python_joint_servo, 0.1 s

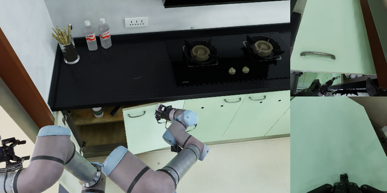R joints 44 -104 137 -133 -43 -75, 486 -210 -100, 62 42 -67, -56 83 0, 0. L joints -6 -102 -88 -139 66 167, 275 469 0, 33 -82 -47, 93 37 0, 87. Camera -262 -51 1083, 59 -7 -80, -11 -99 0
right.servo_j([0.767, -1.815, 2.383, -2.323, -0.752, -1.308])
right.gripper.move(0.000)
left.servo_j([-0.105, -1.775, -1.535, -2.426, 1.143, 2.909])
left.gripper.move(0.087)

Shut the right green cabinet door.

right.servo_j([0.787, -1.805, 2.402, -2.414, -0.761, -1.218])
left.gripper.move(0.088)
